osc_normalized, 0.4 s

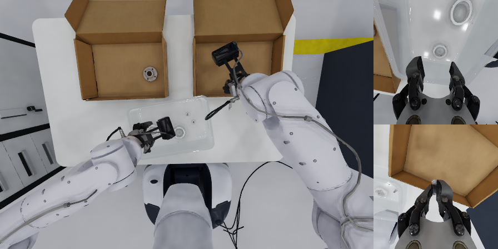R 571 -182 119, 20 8 -98, 42 -91 1, 8. L 399 109 94, 6 -15 -99, -96 -29 -2, 59. Camera 546 -31 710, -19 0 -98, -3 -100 1

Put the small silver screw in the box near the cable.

[0.029, -0.019, -0.112, 0.001, -0.002, -0.046, 1.00, -0.045, -0.005, -0.109, 0.023, 0.022, -0.091, -0.08]
